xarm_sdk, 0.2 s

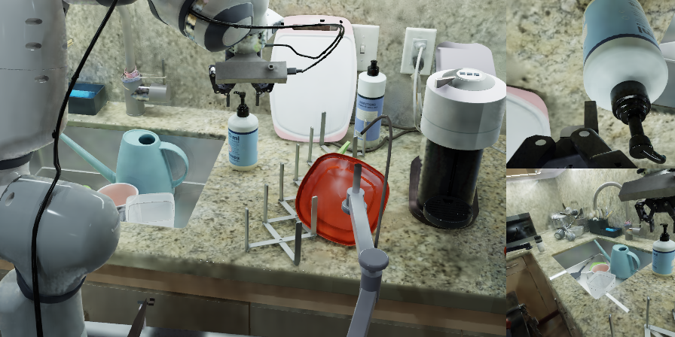R 634 -211 329, 33 5 -94, -15 99 0, 58. Camera -642 -347 965, 84 8 -53, 9 -100 0
arm.set_servo_cartesian([634.2, -211.3, 329.1, 179.8, 19.5, -171.4])
arm.set_gripper_position(562)

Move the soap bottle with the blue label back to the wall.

arm.set_servo_cartesian([647.4, -211.5, 312.1, 180.0, 20.0, -173.5])
arm.set_gripper_position(557)
